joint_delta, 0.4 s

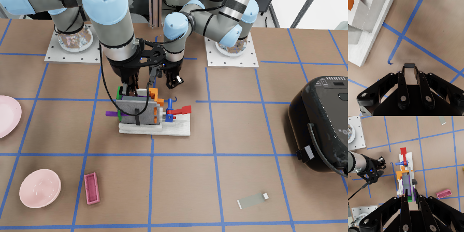R joints 109 -85 96 -101 -85 -63, 440 -55 263, -4 7 -100, 99 -14 -5, 22. L joints -121 -93 -139 -37 90 28, 245 70 34, 0 0 -100, -87 -50 0, 31. Camera 826 17 823, -47 7 -88, 2 100 7

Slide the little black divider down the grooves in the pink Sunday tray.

R379669287671730674497 L567603599374448564469
